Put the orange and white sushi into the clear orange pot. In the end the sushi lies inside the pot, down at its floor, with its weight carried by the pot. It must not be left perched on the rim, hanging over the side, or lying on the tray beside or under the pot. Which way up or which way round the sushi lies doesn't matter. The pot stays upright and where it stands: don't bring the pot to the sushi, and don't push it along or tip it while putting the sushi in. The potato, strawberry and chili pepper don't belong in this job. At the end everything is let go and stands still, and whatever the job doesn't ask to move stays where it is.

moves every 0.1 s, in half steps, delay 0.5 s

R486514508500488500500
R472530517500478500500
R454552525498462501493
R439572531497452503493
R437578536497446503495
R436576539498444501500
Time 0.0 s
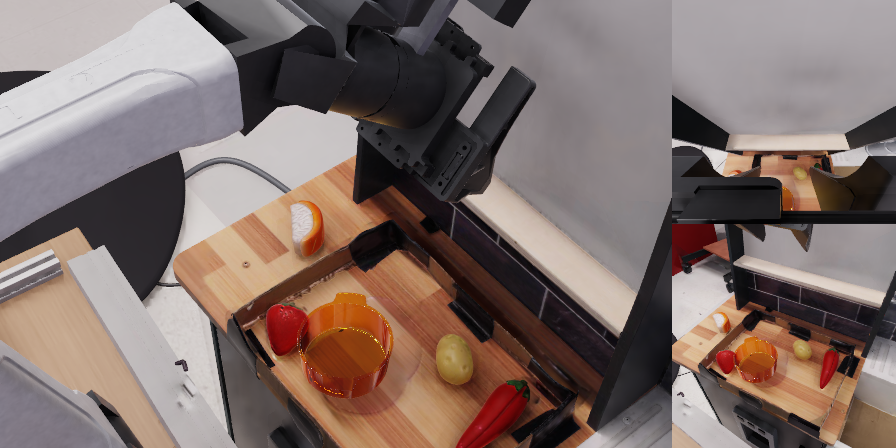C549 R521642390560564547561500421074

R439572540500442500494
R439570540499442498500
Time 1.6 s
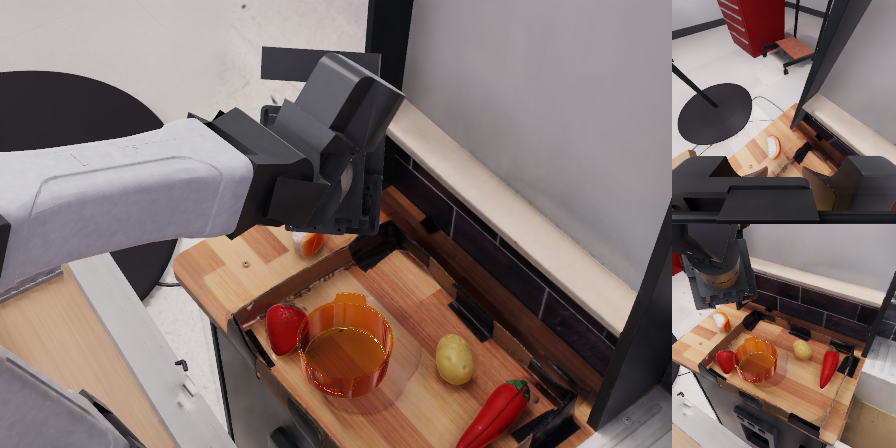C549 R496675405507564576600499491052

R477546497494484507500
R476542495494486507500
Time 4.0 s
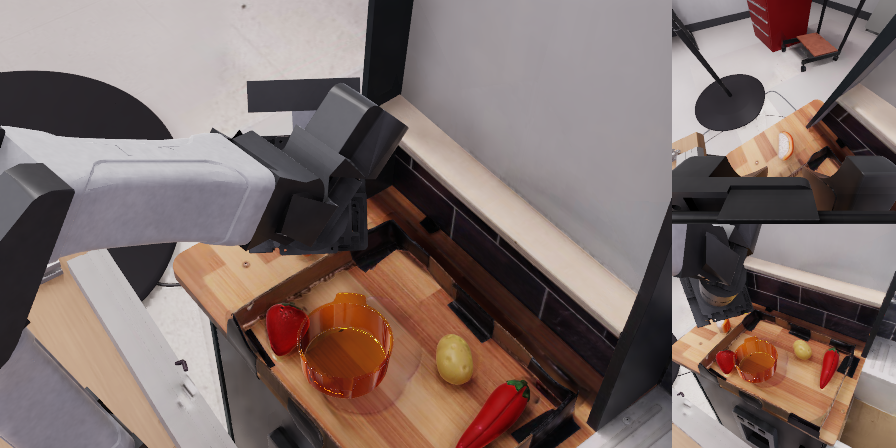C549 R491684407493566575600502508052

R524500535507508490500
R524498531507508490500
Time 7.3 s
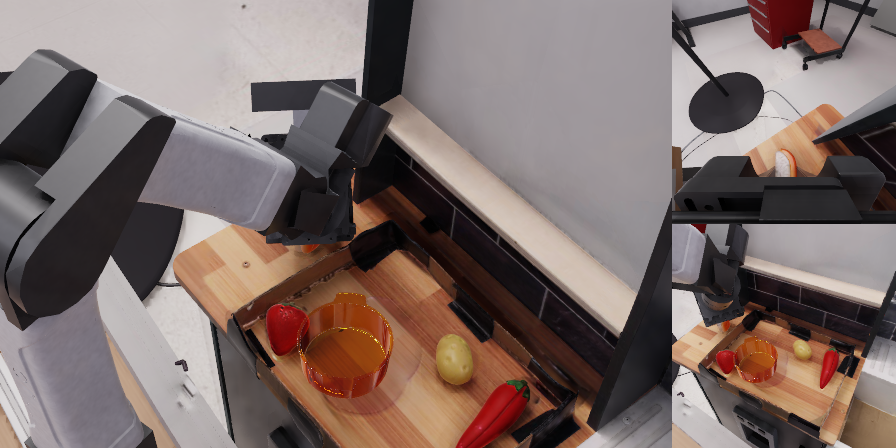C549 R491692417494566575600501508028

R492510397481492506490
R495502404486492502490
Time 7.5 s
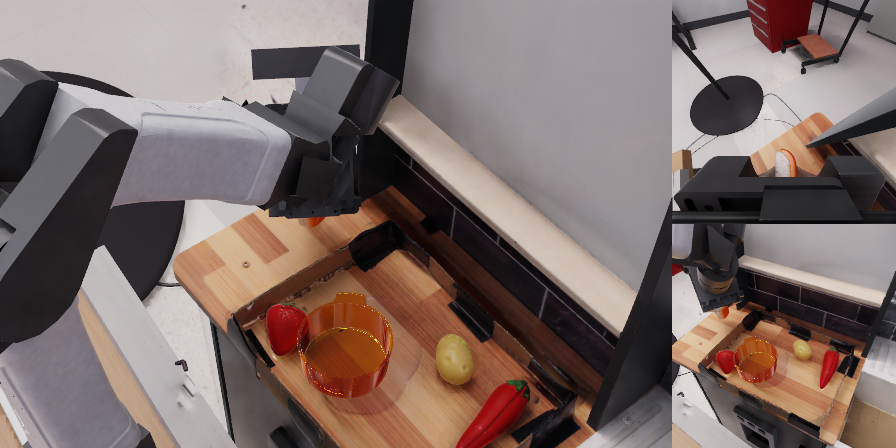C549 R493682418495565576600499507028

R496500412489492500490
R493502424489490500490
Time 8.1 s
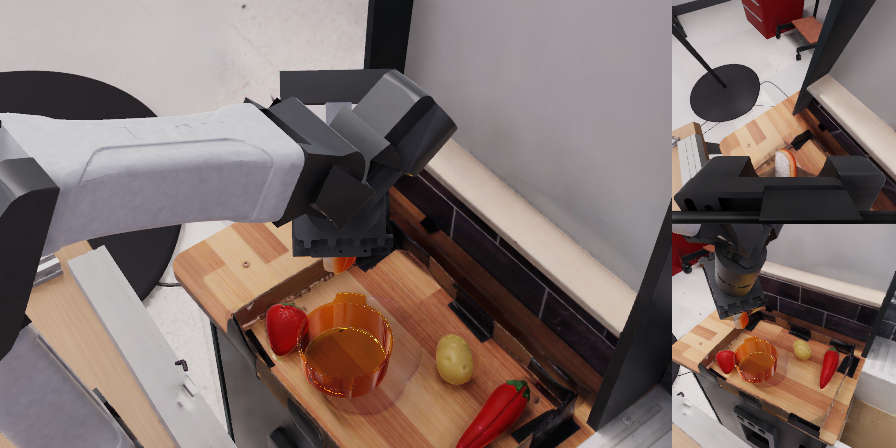C549 R499678397497573568600500504028

R490494476500492500490
R493492479502494499490
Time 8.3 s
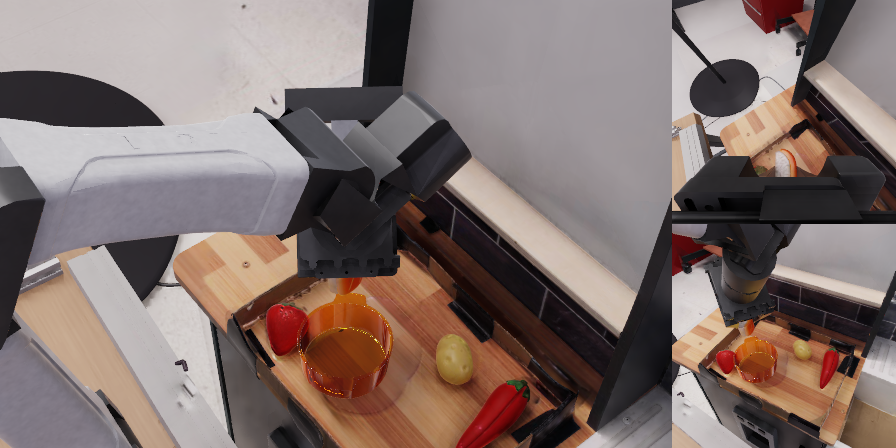C549 R500679391497575566600501504028

R496492480
R496492480
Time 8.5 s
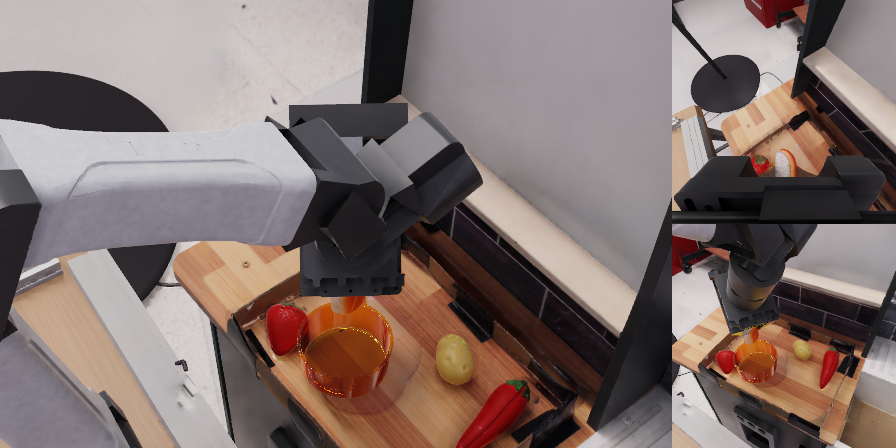C549 R501680387496577564600501505028

R494494481
R494494481502496499490
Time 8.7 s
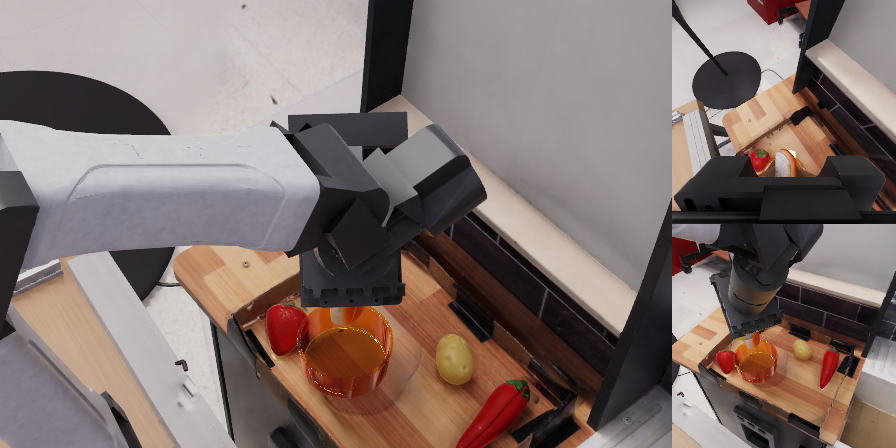C549 R500680385495577563600502507028

R492494486
R490494491
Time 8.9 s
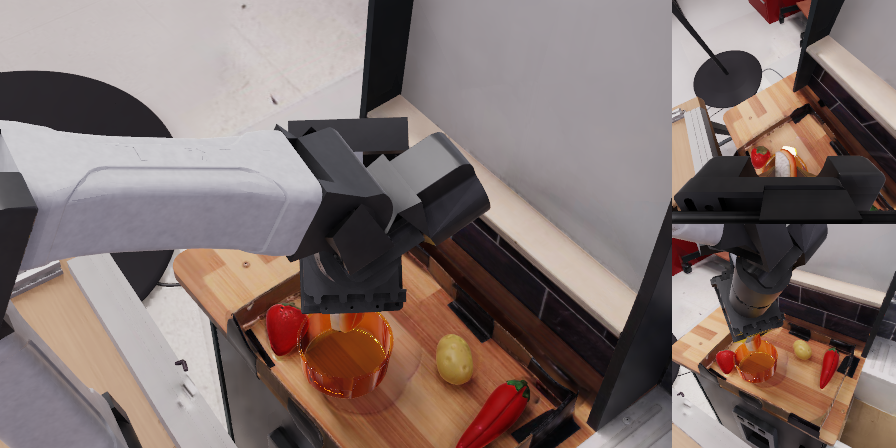C549 R501681384494578563600502507028

R489492496
R490492498
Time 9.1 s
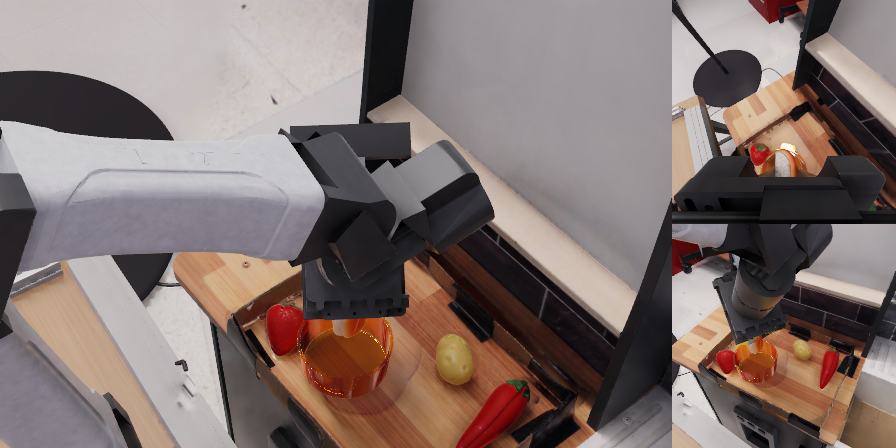C549 R501681382494578563600502507028

R490492498
R492492497
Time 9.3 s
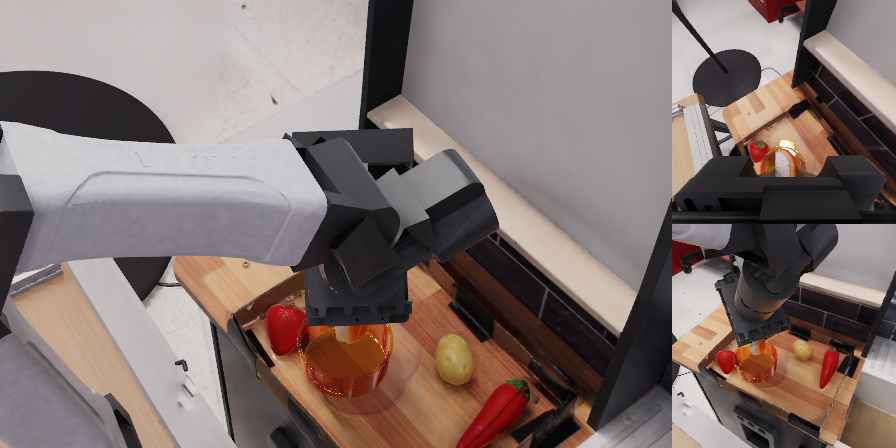C549 R502681381495578563600501507028

R492492497
R495494498
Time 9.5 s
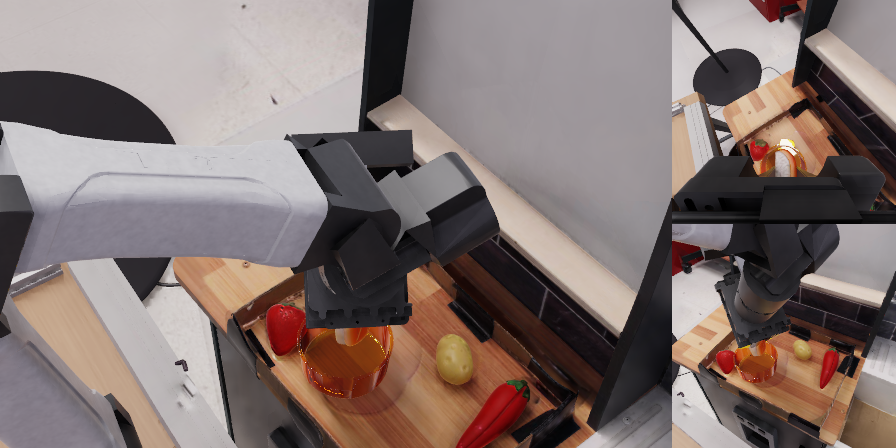C549 R501681381494578563600501508028

R496498500
hold
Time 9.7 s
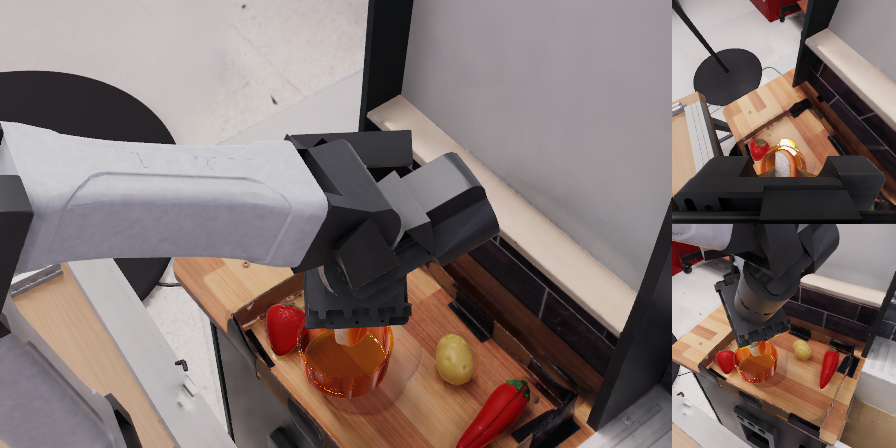C549 R501681381494578563600501508028

hold
hold
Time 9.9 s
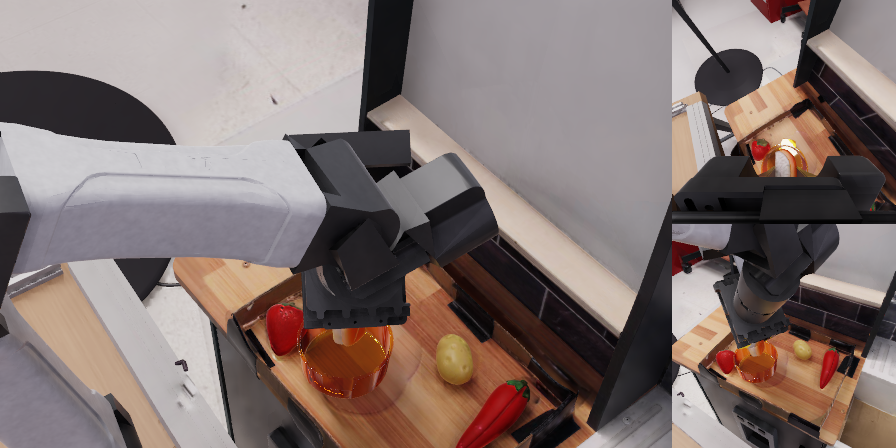C549 R501680380494577563600501508028

R501522497
R502538495
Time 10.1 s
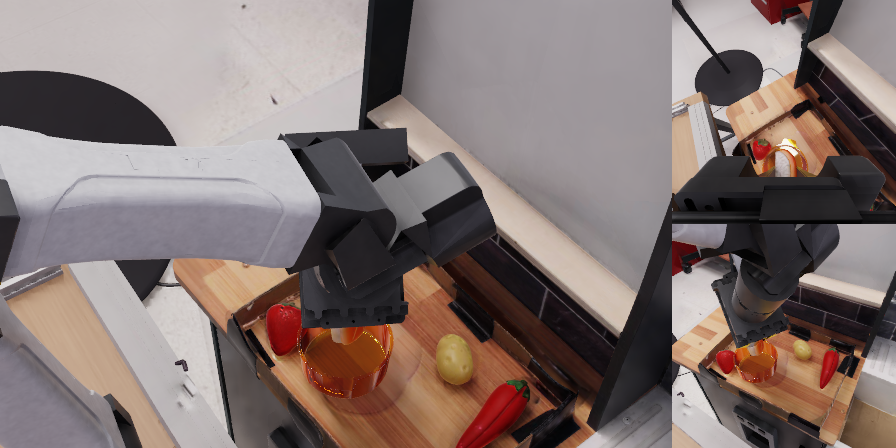C549 R500680380494577564600501509028

R504544494
R507544497
R512540503
R511536504
R511532504
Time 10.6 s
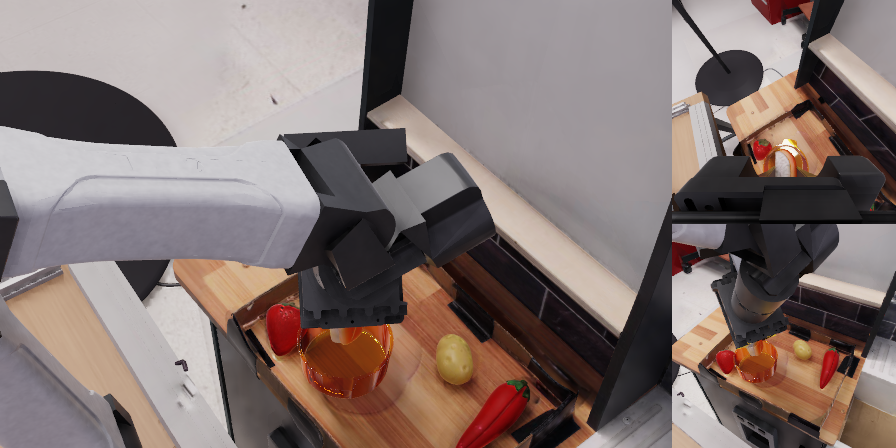C549 R500680380493577564600501509028

R511530504
R511524504
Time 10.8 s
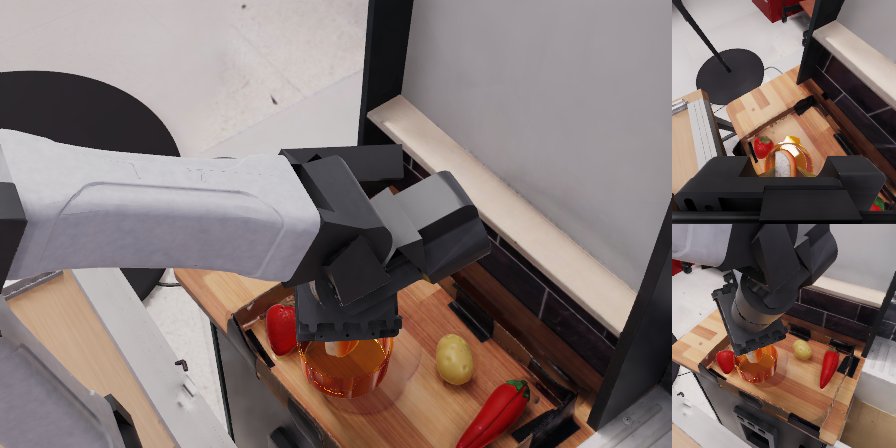C549 R499683379493577563600502509028

R508526503
R505526502
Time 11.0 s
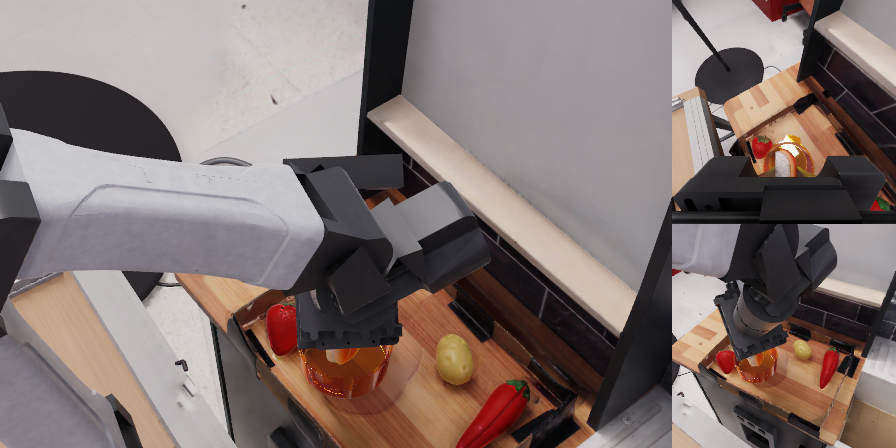C549 R499686379493577563600502509028

R505526502
R505522502
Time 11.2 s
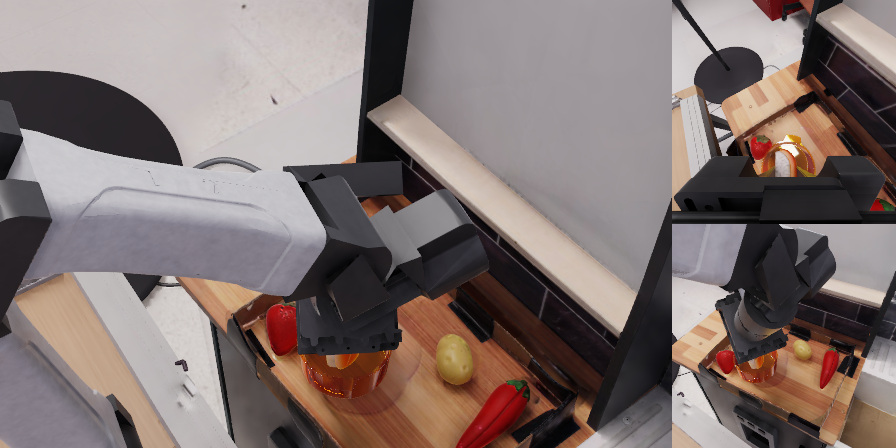C549 R500688379493577563600502509028

R505516502
R505514502
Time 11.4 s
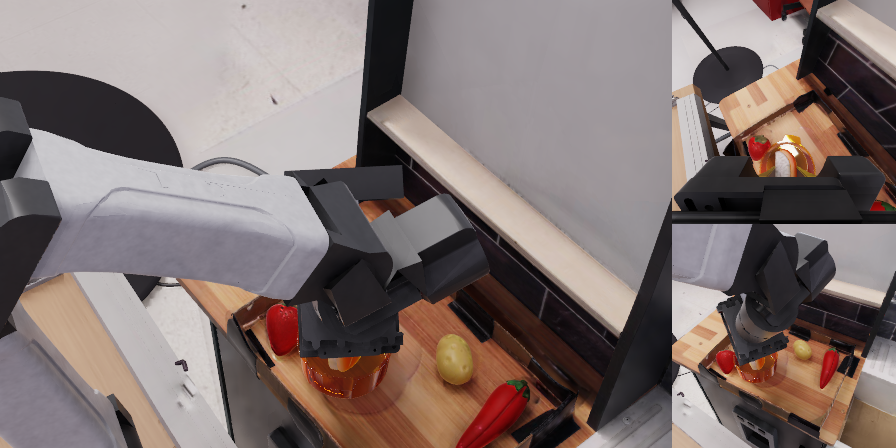C549 R500689379493577563600501509028

R503514501
R503514501
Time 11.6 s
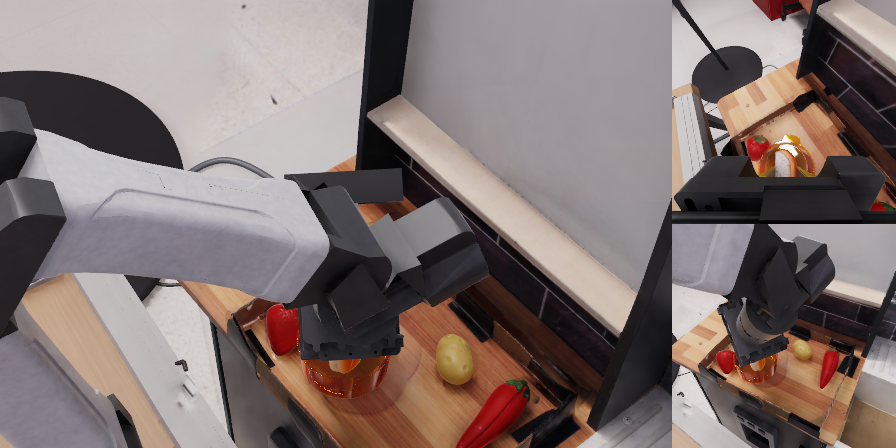C549 R500690379494577564600501509028

R502512499
R502506499
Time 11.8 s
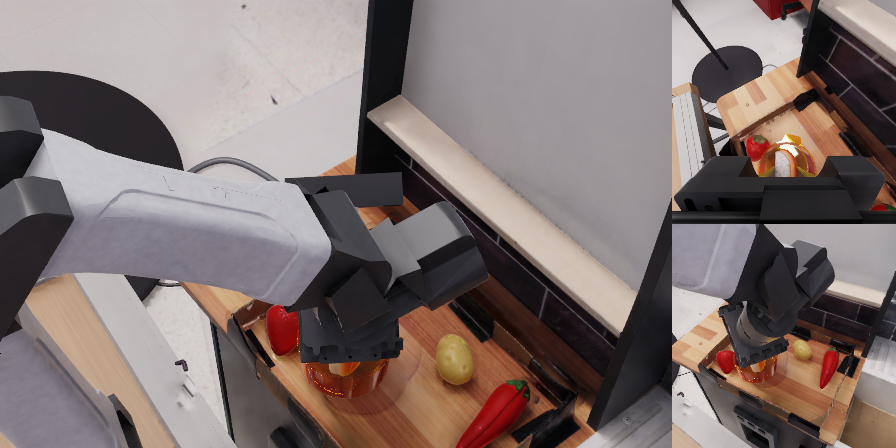C549 R500691379494577564600501509028

hold
hold
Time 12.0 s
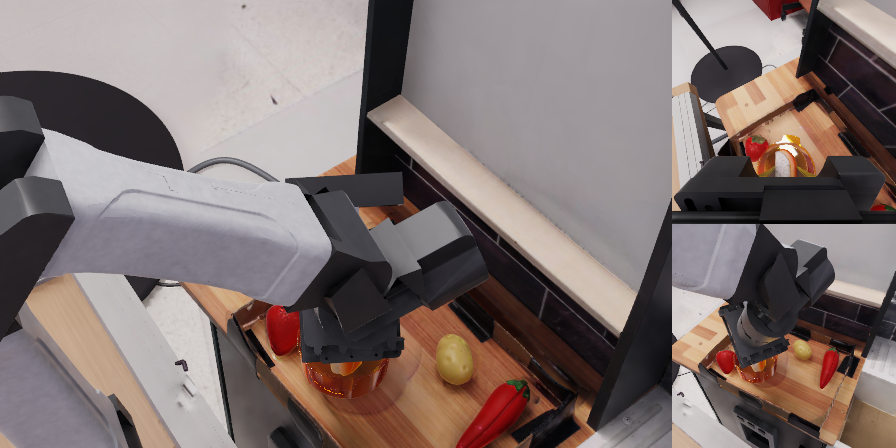C549 R500691379494577564600501509028

hold
hold
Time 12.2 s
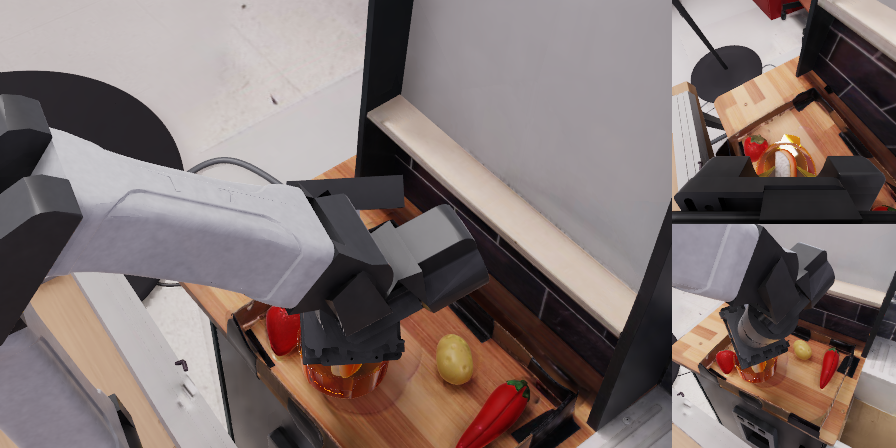C549 R500692379493577564600501509028

hold
R498500501498500501514
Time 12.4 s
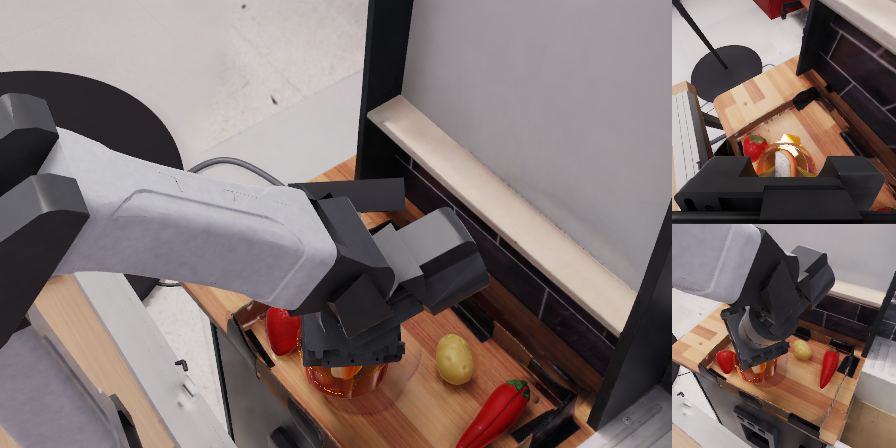C549 R501692379493577564600501509028

R498500501498500501512
R498500501498500501512
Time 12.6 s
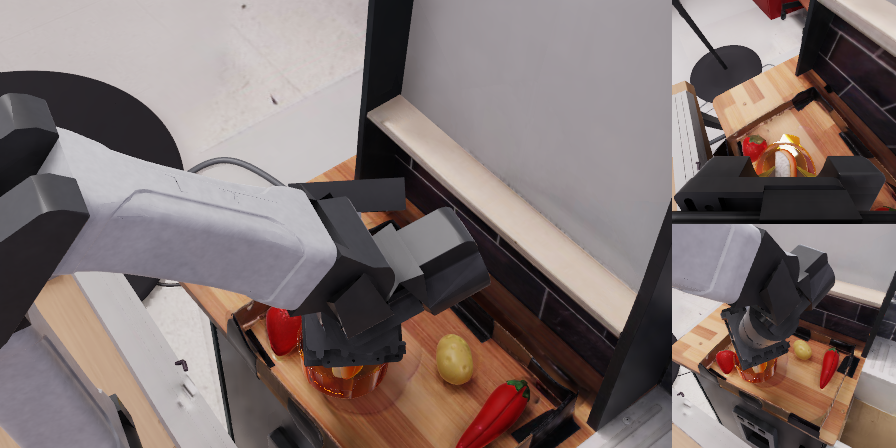C549 R501692379494577564600501509028

hold
hold
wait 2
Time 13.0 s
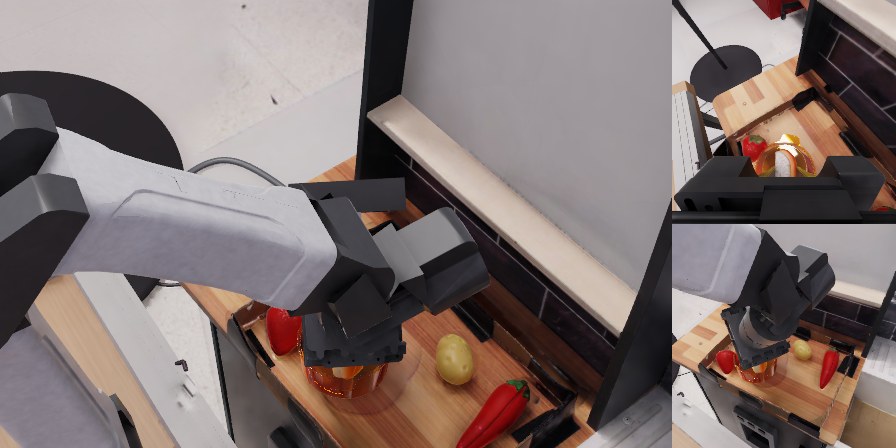C549 R501692379494577564600501509035

R501478497
R501456497
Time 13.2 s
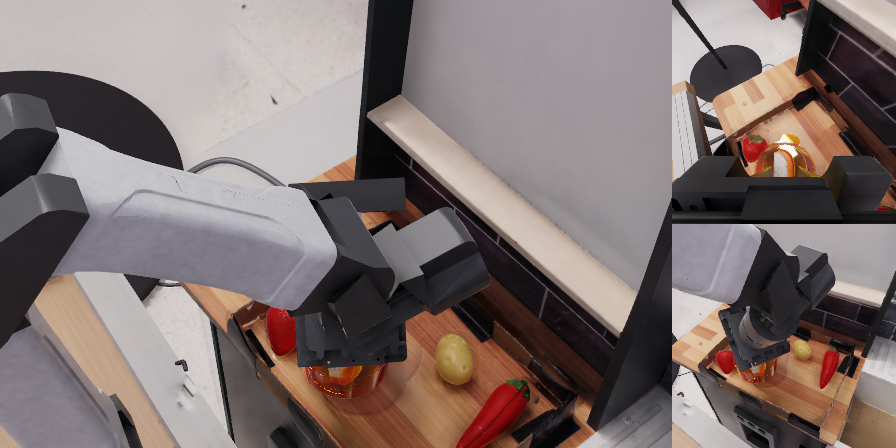C549 R501692379494577564600501509039

R502422490
R507396486
R502388471
R496394456
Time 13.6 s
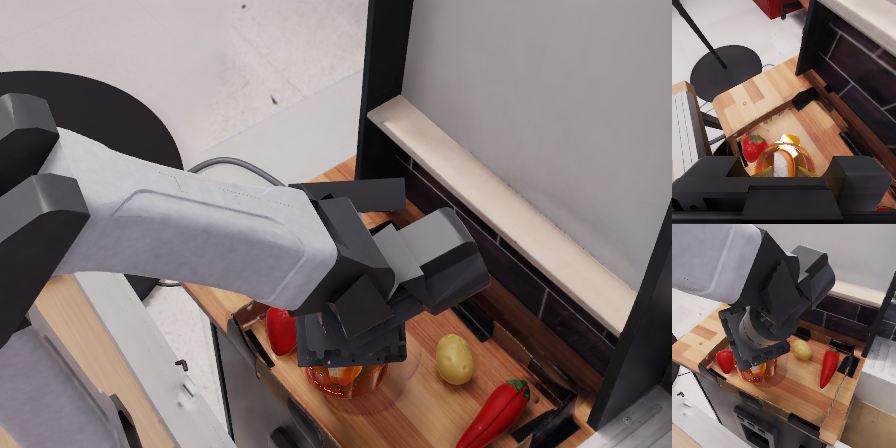C549 R501692379494577564600501509039

R485418452499498503535
R478434459500496504535
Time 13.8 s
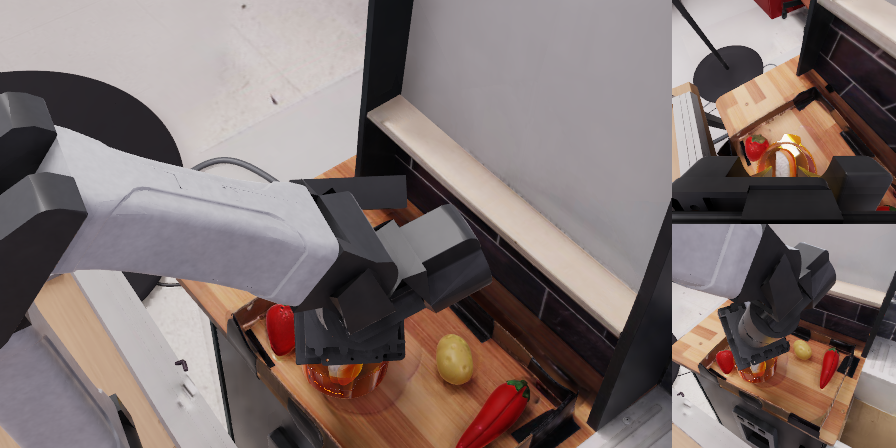C549 R500690379492577563600503509039

R474458476500494504522
R477472488502494504500
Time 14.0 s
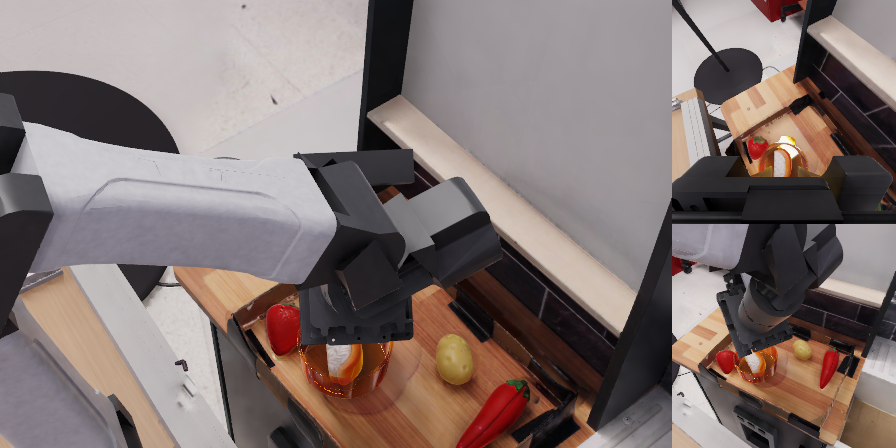C549 R502682379494577563600501508039

R483480496503494501500
R491480500504496498500
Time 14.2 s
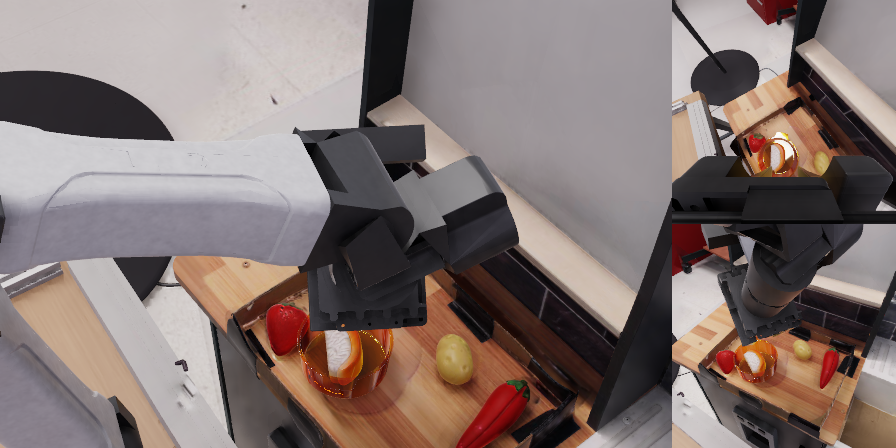C549 R504674376497577563600499506045

R498480501505498496500
R503480503506498493500
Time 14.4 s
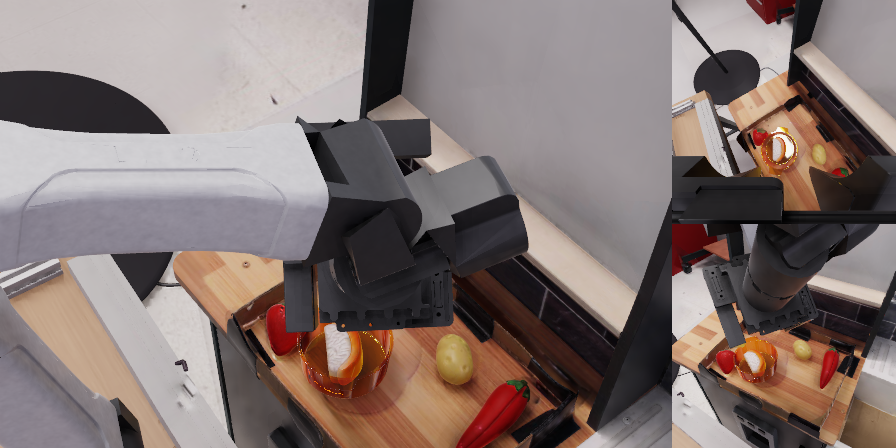C549 R504670373496578563600501506074

R503482503506498493500
R502488504505498496500
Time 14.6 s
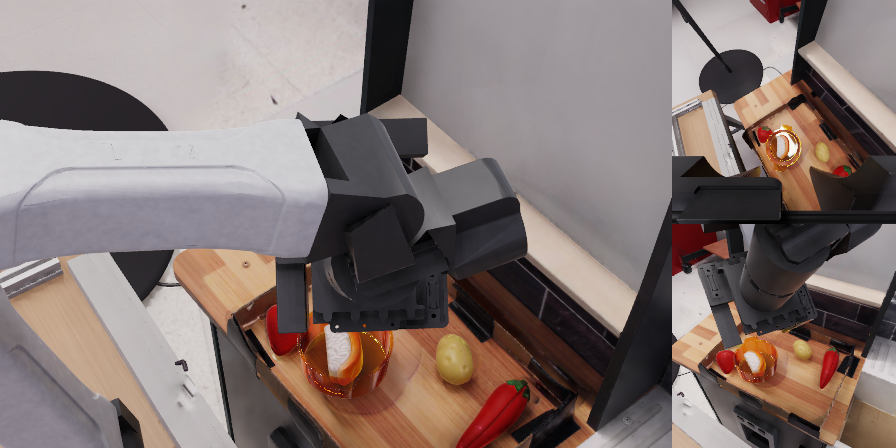C549 R502670372493578562600503507075

R501494502
hold
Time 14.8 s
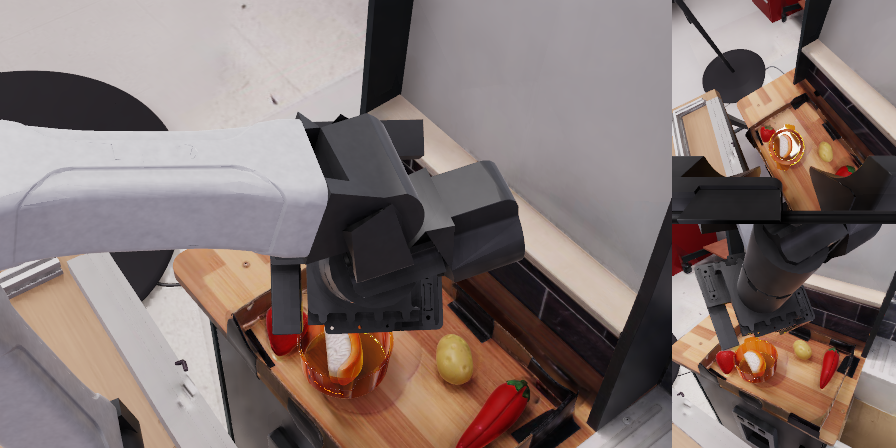C549 R501670371492578561600504508074

hold
hold
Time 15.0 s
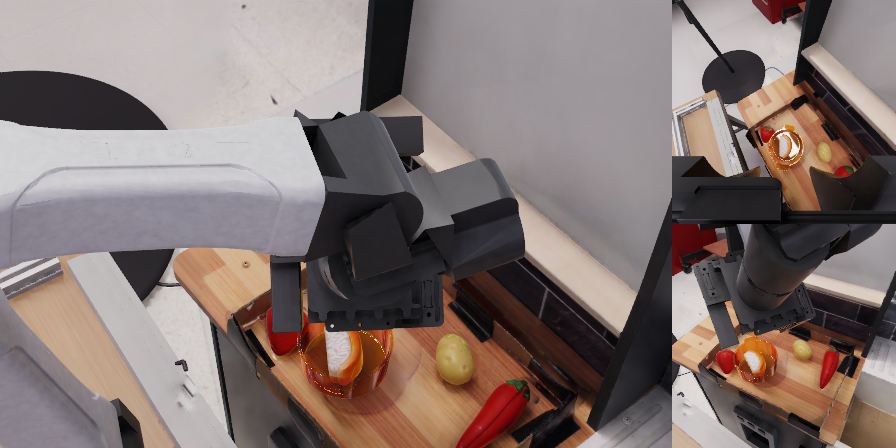C549 R501668371493578562600503508074

hold
hold
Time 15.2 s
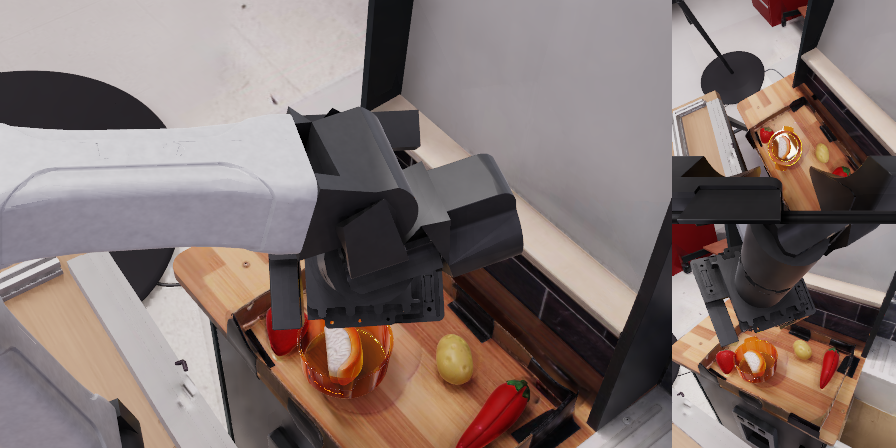C549 R501667372493577563600501509074

hold
hold
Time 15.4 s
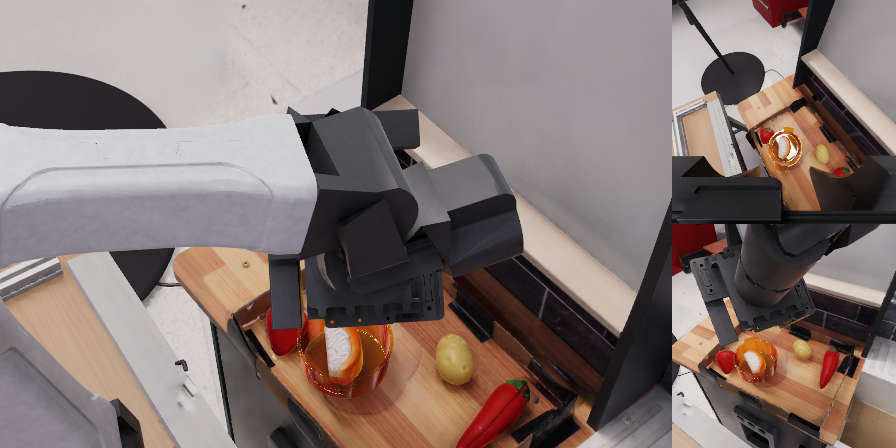C549 R501667372493577564600501509074

hold
hold
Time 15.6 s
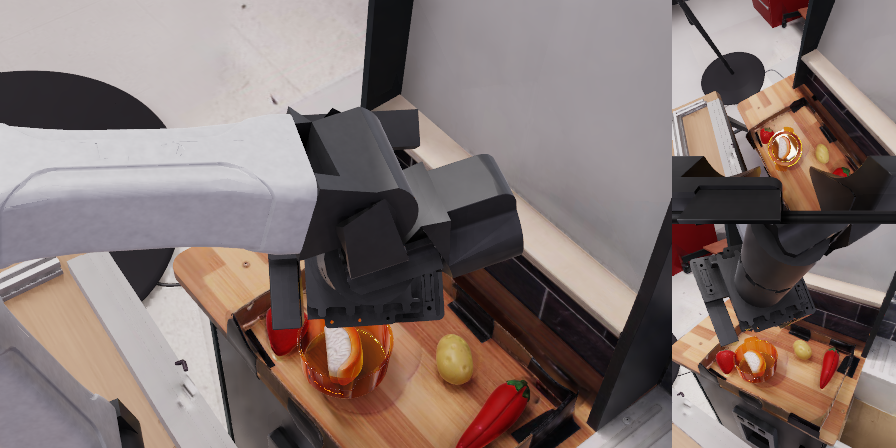C549 R501667372493577564600501509074

hold
hold
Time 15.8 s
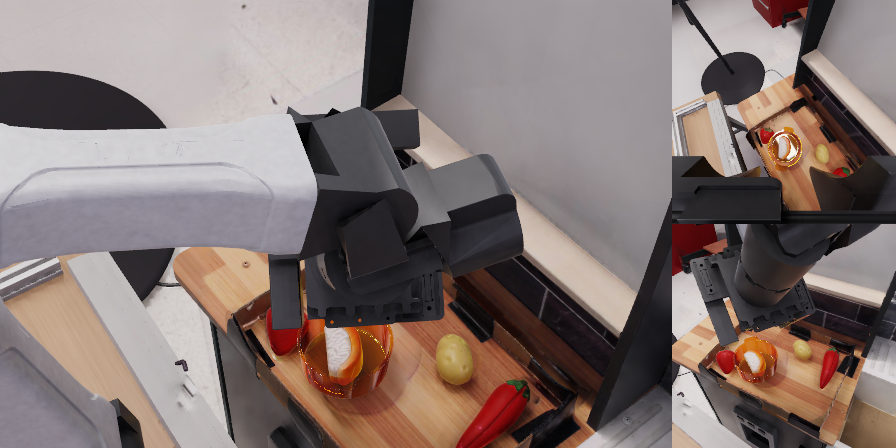C549 R501667372493577564600501509074

hold
hold
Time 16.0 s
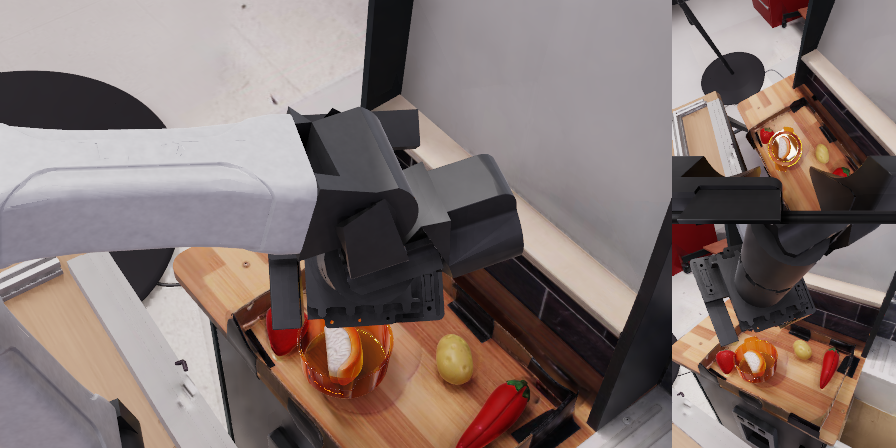C549 R501667372493577564600501509074

hold
hold
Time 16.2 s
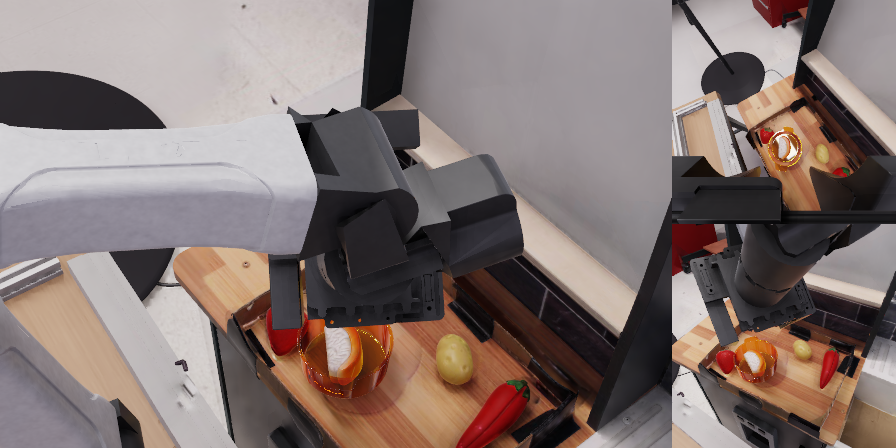C549 R501667372493577564600501509074

done
